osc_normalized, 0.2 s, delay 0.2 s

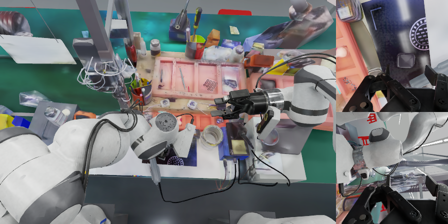R 386 -116 402, -17 99 0, 17 3 99, 71. L 330 38 66, 1 -1 -100, -96 26 -1, 71. Camera 74 35 1075, 39 0 -92, 4 -100 2

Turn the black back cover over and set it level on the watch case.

[0.000, 0.000, 0.000, 0.000, 0.000, 0.000, -0.59, -0.014, 0.019, 0.064, 0.000, 0.000, 0.000, -0.80]
